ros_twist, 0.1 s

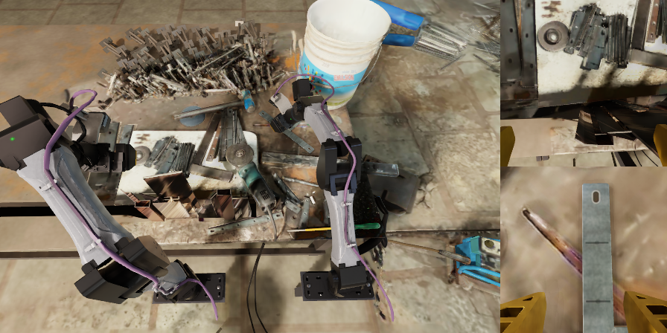R 594 -85 24, 40 40 -82, 69 -72 0, 50. L 276 381 289, 48 -2 -88, -3 -100 0, 93. Camera -41 41 810, 48 -1 -88, -1 -100 0

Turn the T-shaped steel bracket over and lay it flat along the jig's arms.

right_twist: {linear: {x: 0.012, y: 0.012, z: -0.015}, angular: {x: 0.03, y: 0.01, z: 0.02}}
right_gripper: {position: 0.050}
left_twist: {linear: {x: 0.000, y: 0.000, z: 0.000}, angular: {x: 0.00, y: 0.00, z: 0.00}}
left_gripper: {position: 0.093}
